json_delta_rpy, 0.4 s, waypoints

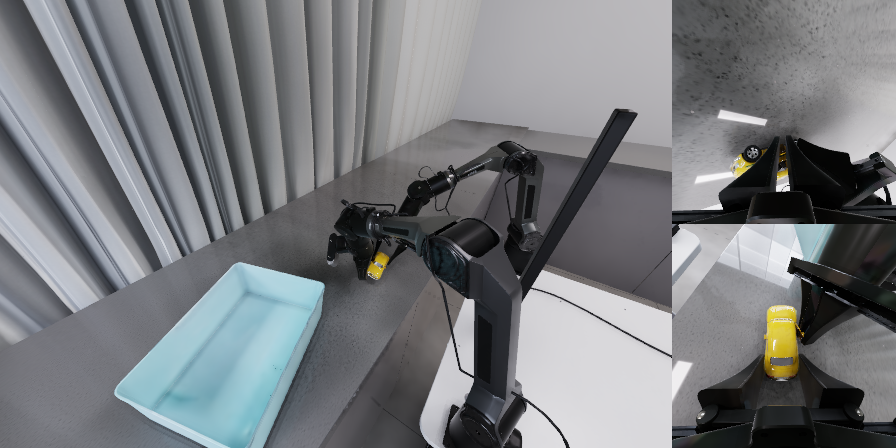R 332 30 26, 13 67 -73, 95 14 30, 42. L 361 78 37, 2 -49 -87, 46 -77 45, 7. Camera 105 584 533, 49 -67 -55, -81 -59 0

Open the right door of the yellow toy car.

{"right": {"position": {"x": -2.1, "y": -0.3, "z": -1.0}, "rotation": {"roll": -0.1, "pitch": 0.1, "yaw": 0.2}, "grip": 0.38}, "left": {"position": {"x": 1.3, "y": 7.8, "z": -1.0}, "rotation": {"roll": 0.8, "pitch": 9.4, "yaw": 16.8}, "grip": 0.04}}
